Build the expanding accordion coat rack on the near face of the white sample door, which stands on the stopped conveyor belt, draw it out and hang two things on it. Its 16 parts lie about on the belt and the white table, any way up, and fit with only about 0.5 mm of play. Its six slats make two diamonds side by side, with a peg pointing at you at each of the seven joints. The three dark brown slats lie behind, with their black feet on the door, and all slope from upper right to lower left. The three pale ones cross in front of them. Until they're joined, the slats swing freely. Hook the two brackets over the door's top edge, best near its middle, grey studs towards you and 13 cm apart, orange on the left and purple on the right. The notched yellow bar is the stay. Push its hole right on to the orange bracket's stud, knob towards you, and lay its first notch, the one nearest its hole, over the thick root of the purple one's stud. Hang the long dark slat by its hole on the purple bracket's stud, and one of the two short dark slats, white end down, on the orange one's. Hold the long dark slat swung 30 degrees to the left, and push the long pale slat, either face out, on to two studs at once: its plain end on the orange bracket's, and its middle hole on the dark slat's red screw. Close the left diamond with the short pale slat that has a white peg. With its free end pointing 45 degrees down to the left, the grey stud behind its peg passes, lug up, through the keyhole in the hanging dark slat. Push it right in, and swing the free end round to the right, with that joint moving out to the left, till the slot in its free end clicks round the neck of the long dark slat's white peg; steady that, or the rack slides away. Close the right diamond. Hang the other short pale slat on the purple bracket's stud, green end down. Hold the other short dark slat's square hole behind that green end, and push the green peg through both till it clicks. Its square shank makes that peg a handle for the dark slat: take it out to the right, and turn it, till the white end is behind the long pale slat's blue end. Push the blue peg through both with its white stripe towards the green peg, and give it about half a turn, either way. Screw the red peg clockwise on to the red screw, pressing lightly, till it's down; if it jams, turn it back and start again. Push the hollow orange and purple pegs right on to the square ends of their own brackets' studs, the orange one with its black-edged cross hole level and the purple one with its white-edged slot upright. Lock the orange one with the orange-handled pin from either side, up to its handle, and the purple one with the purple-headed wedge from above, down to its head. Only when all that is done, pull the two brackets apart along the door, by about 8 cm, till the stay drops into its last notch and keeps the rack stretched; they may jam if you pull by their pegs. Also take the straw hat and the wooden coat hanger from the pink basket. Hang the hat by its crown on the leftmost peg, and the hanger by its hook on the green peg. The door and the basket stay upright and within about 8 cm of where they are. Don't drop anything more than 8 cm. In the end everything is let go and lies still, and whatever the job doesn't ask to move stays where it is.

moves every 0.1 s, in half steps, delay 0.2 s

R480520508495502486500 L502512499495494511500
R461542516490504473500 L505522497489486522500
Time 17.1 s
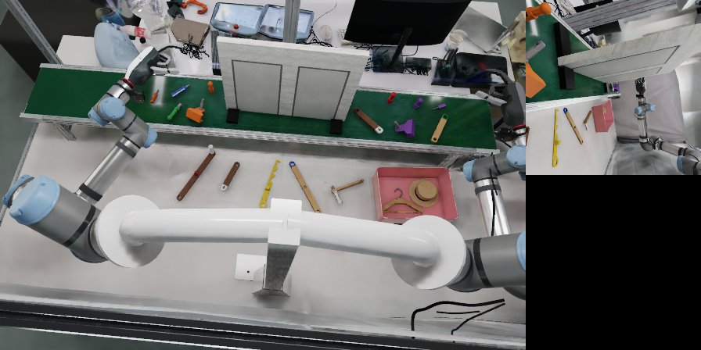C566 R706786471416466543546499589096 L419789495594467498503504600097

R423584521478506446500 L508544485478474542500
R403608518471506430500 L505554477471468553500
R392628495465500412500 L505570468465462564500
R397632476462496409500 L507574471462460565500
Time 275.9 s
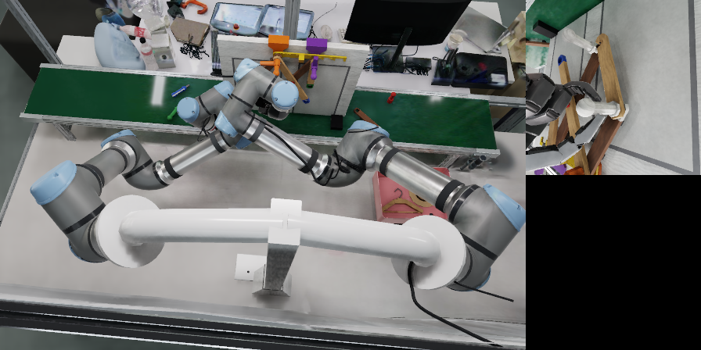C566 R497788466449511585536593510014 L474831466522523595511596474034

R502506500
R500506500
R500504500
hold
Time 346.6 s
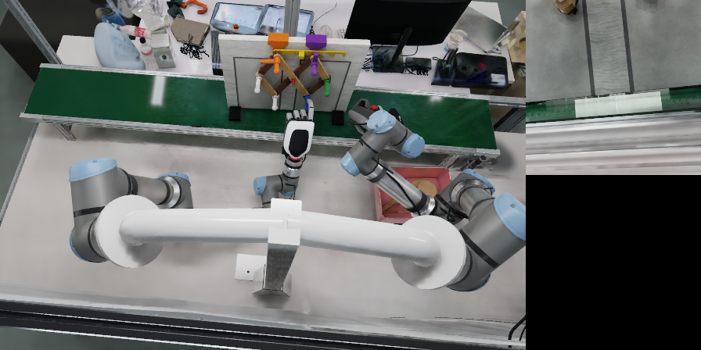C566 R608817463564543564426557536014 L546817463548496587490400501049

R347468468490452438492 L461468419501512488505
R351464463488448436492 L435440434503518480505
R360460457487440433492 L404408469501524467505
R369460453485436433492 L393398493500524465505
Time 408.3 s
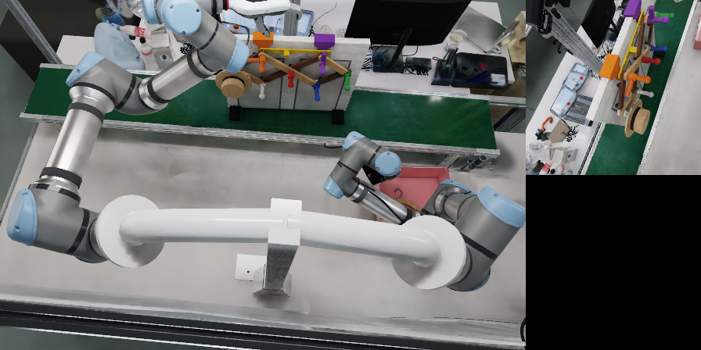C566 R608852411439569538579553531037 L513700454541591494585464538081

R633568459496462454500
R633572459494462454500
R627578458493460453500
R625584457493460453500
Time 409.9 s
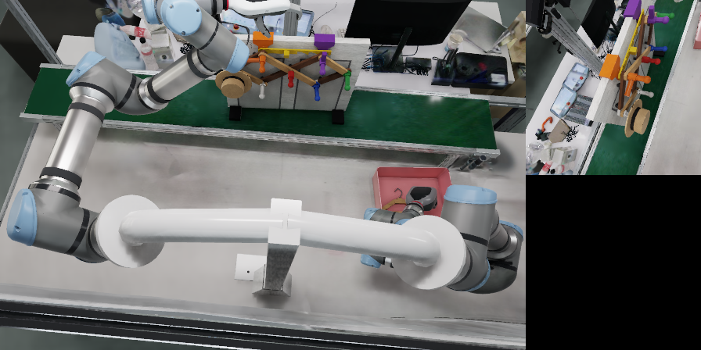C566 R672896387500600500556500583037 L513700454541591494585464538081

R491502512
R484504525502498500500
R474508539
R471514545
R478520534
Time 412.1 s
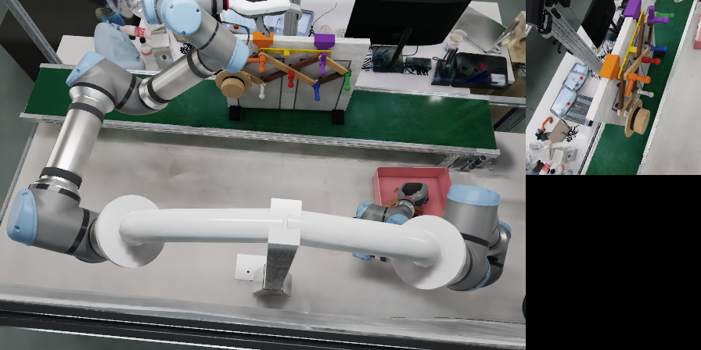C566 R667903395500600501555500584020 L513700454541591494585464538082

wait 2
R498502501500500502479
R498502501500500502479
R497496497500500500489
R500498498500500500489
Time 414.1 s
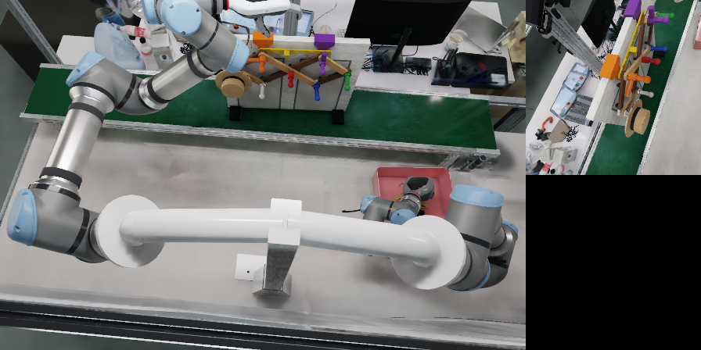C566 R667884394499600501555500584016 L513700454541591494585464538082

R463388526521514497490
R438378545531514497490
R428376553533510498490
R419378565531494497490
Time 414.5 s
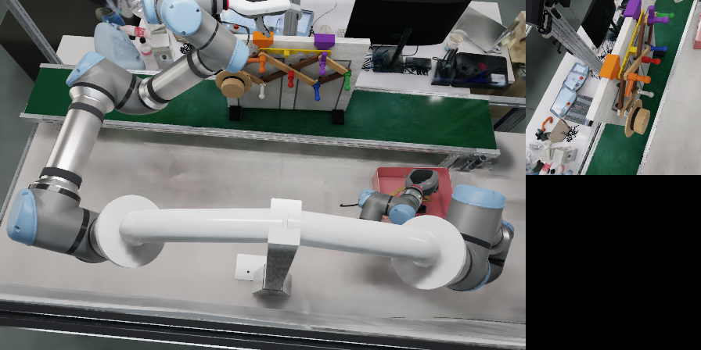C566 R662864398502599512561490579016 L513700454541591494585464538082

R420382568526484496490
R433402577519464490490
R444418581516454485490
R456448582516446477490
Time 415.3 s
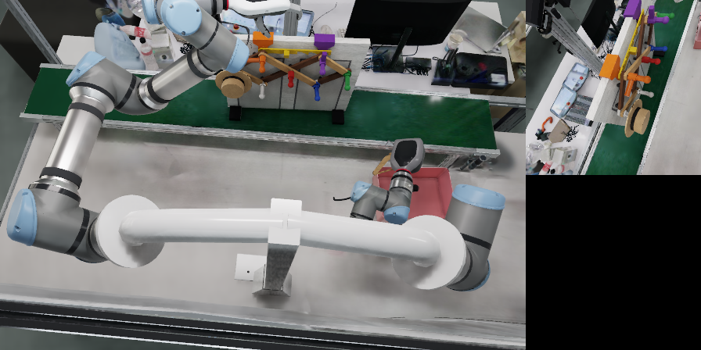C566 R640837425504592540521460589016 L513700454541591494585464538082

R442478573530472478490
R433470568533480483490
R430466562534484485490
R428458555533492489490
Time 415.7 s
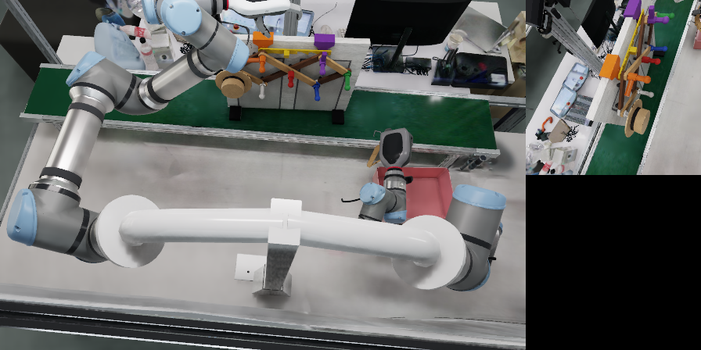C566 R629833439507582557498443582016 L513700454541591494585464538082

R426458546533494491490
R428454537530498497490
R432452527529500499490
R438448518528504504490
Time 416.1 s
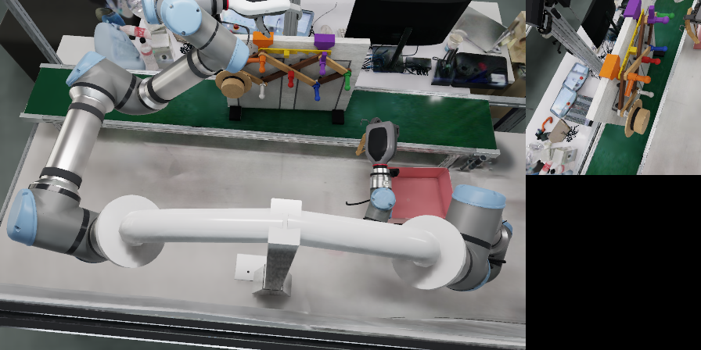C566 R616825448508568573491427568016 L513700454541591494585464538082

R444448512527506506490
R454450502524508510490
R462452495522508511490
R476458488521508517490
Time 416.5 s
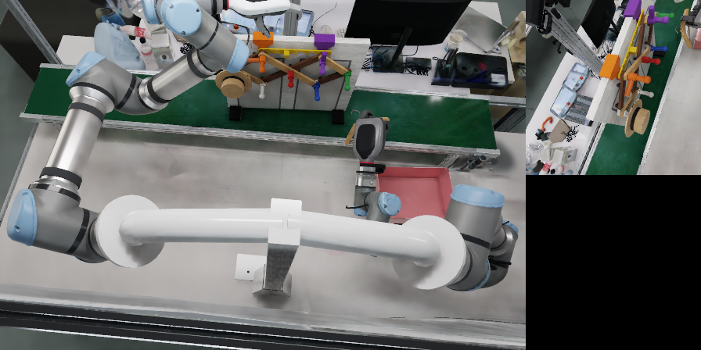C566 R605815451508554584497416555016 L513700454541591494585464538082

R485462484520510519490
R501472478519510523490
R510480474517512524490
R525494471518512529490
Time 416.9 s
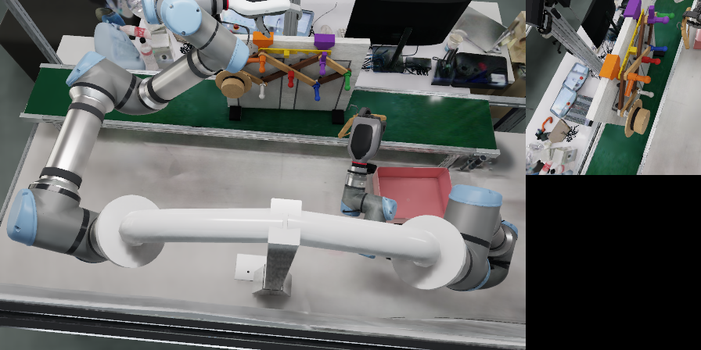C566 R602808448507544590510410543016 L513700454541591494585464538082

R534504471517512531490
R538508480527514533490
R532506487533514534490
R494466507543510527490
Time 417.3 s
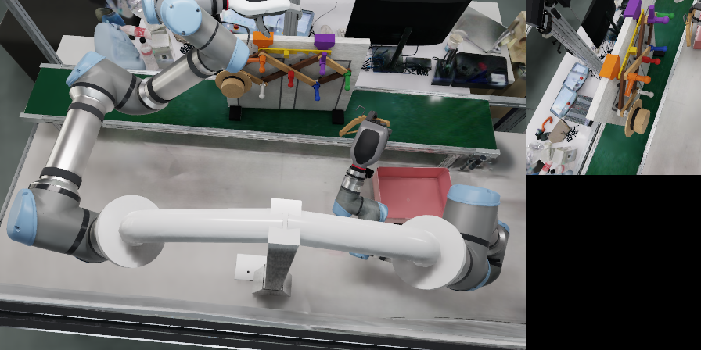C566 R608807443506534594530410531016 L513700454541591494585464538082

R461424520547504517490
R433394532542496512490
R431396531535490510490
R454430530519490507490
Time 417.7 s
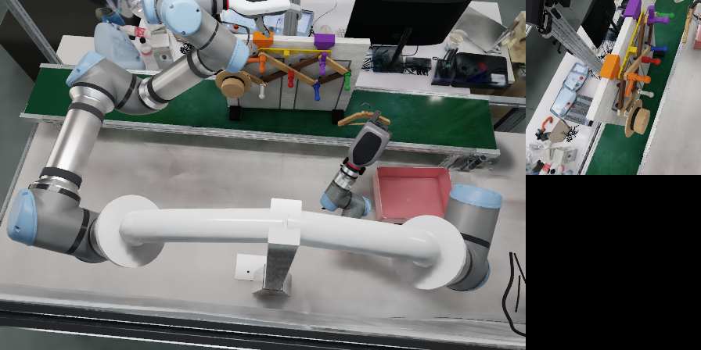C566 R603797446507508599543410504016 L513700454541591494585464538082

R475458529512494503490
R494490517
R496496507
hold
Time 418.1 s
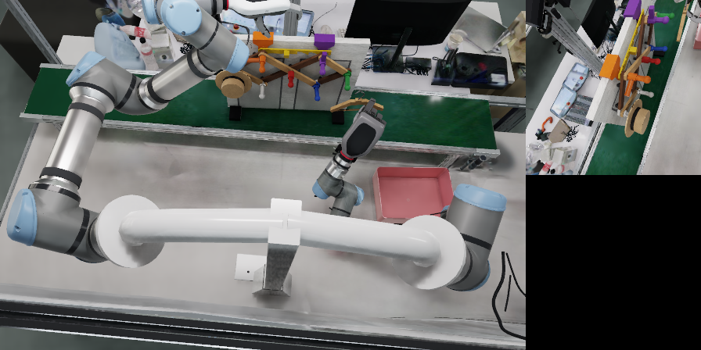C566 R597788451503499600546411498016 L513700454541591494585464538082

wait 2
R500500510
R499500520
R501500541
R502500552
R502500562
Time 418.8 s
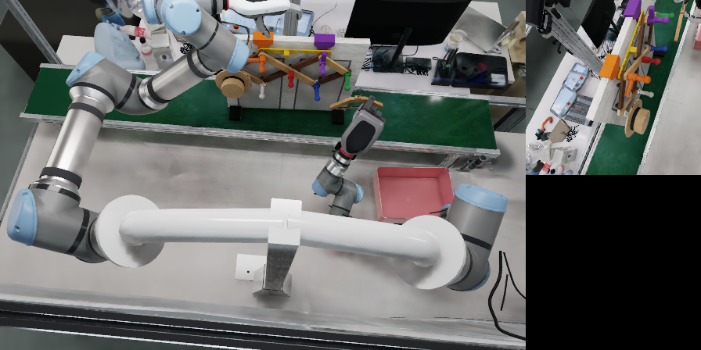C566 R597788454502499600546411498016 L513700454541591494585464538082

R502500562
R495502554
R490502543
R478504522
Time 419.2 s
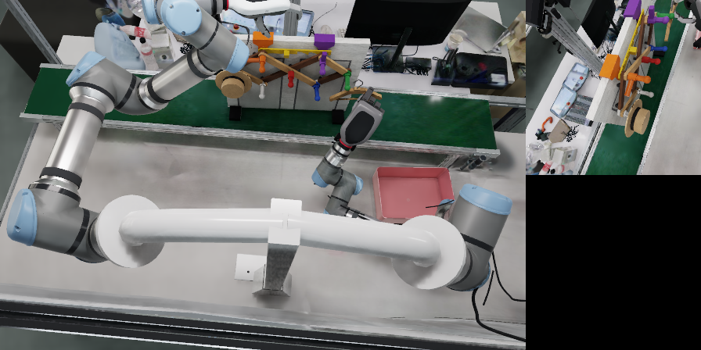C566 R597788465502499600546411498016 L513700454541591494585464538082

R473506510
R471510501
R471512501501500504490
R475516500501500506490
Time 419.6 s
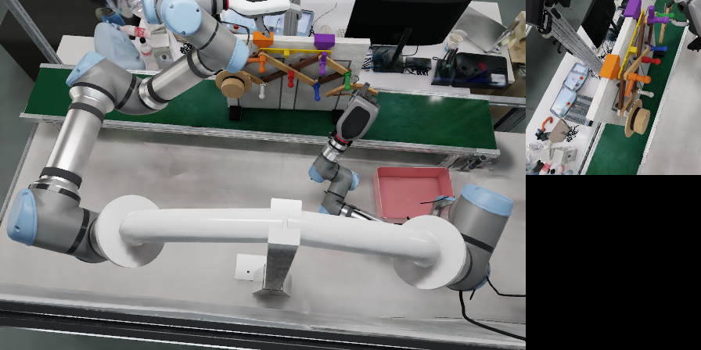C566 R593789468503499600546411498016 L513700454541591494585464538082

R477518501500500508490
R484520500500500508490
R487520501500500508490
R492516500500500508490
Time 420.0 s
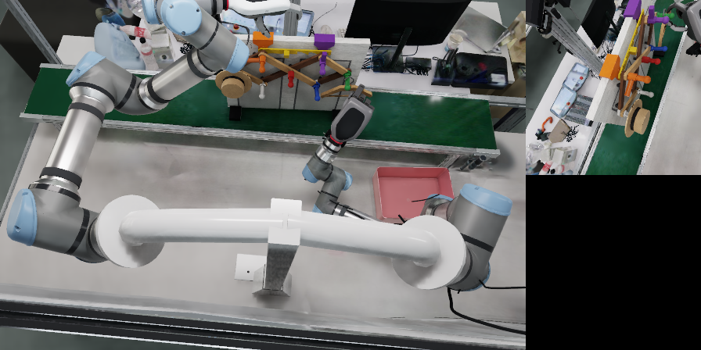C566 R589792468503499600549413498016 L513700454541591494585464538082

R494512499499500506490
R496506499
R498504500
hold
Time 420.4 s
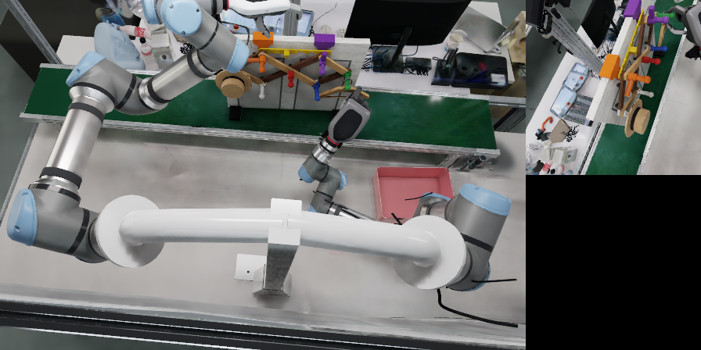C566 R588795468503499600553415498016 L513700454541591494585464538082

hold
R498500501500500500530
R498500501500500500530
R500500500500500500519
R500500500500500500506
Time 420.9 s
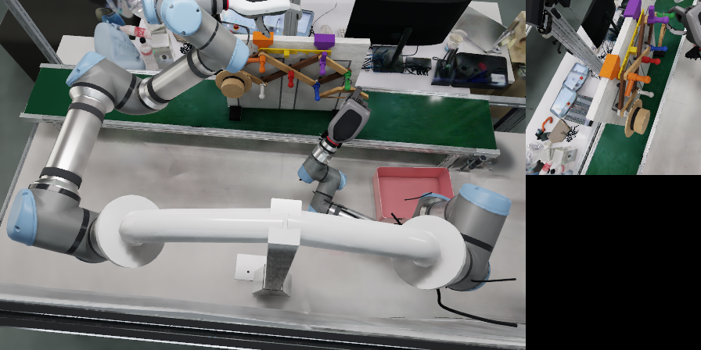C566 R588795468503499600553415498031 L513700454541591494585464538082

hold
hold
hold
hold
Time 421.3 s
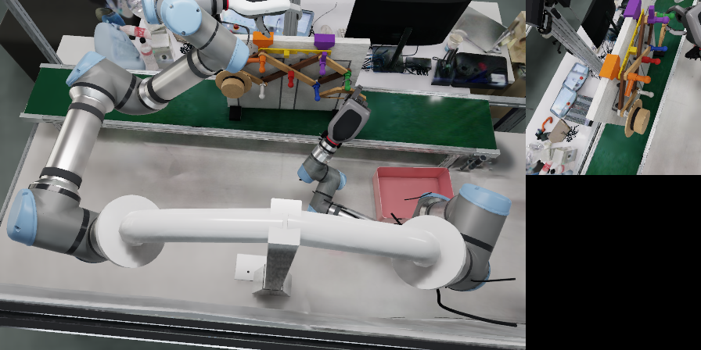C566 R588795468503499600553415498033 L513700454541591494585464538082

hold
R500500500
hold
R501500494
R500500490
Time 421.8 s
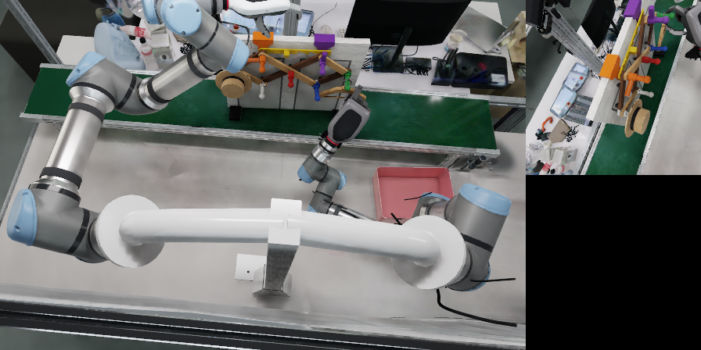C566 R588795468503499600553415498033 L513700454541591494585464538082

R500500467
R500500449
R500502422
R500502412
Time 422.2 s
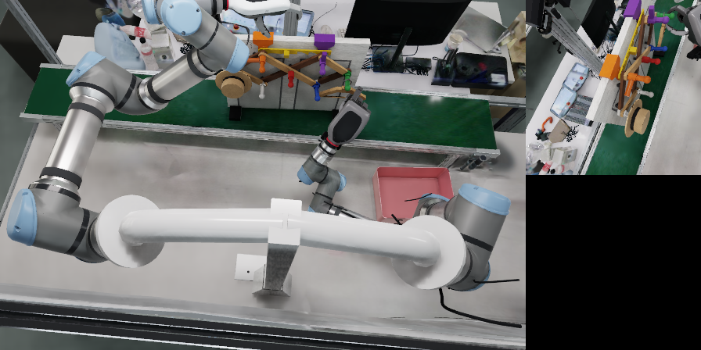C566 R587795463503499600553415498033 L513700454541591494585464538082

R500502405
R499500407
R499502426
R501502445
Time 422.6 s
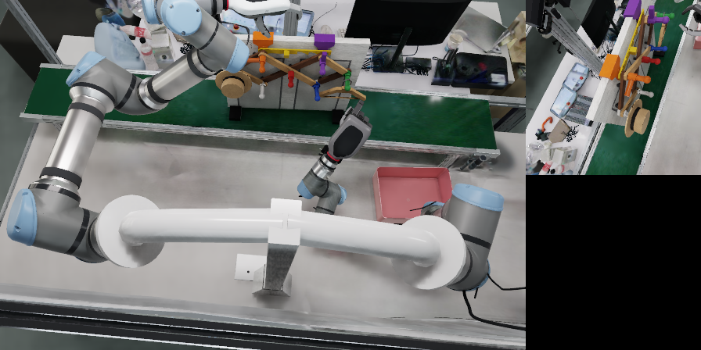C566 R587795447503499600553415498033 L513700454541591494585464538082

R502500474
R503498488
hold
hold
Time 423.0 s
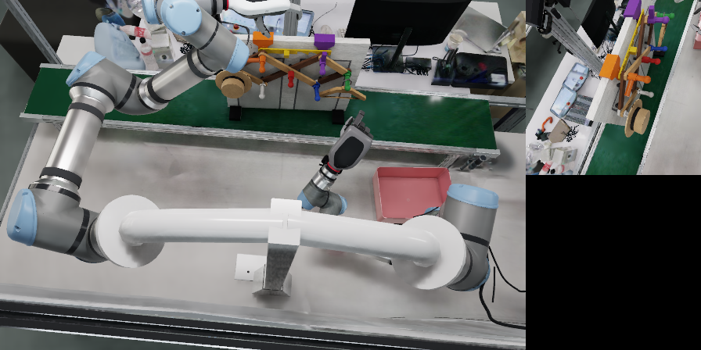C566 R587795440503499600553415498033 L513700454541591494585464538082

hold
hold
hold
hold
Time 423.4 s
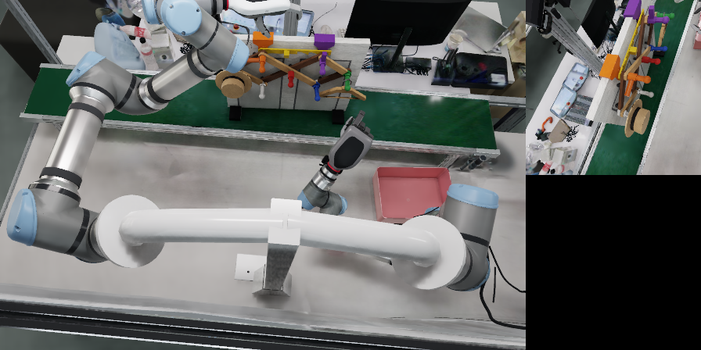C566 R587795440503499600553415498033 L513700454541591494585464538082

hold
hold
hold
hold
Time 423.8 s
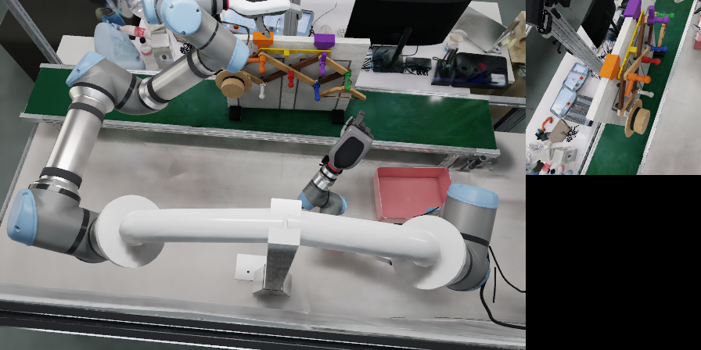C566 R587795440503499600553415498033 L513700454541591494585464538082

hold
hold
hold
hold
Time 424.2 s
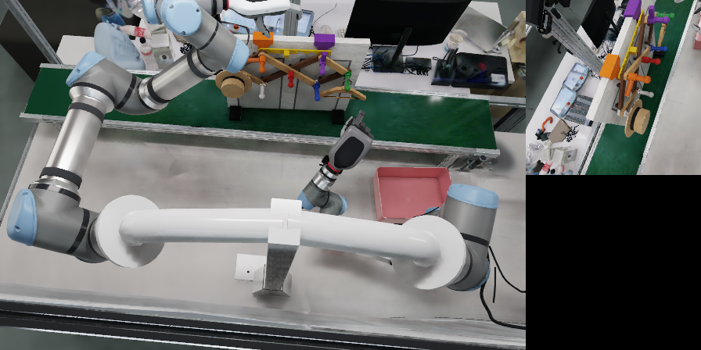C566 R587795440503499600553415498033 L513700454541591494585464538083

done
